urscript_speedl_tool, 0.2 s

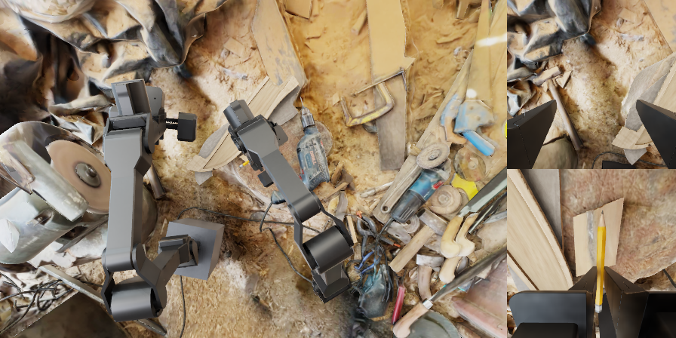R 7 838 135, 1 100 0, 54 0 -84, 5. L -225 721 211, -5 88 47, 99 10 -8, 85. Camera 903, 0 99 12, 100 0 0

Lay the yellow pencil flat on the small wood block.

speedl(in_tool([0.003, -0.001, 0.005, 0.02, 0.00, 0.00]), a=5) # right
rq_move(255) # right
speedl(in_tool([0.000, 0.000, 0.000, 0.00, 0.00, 0.00]), a=5) # left
rq_move(0) # left
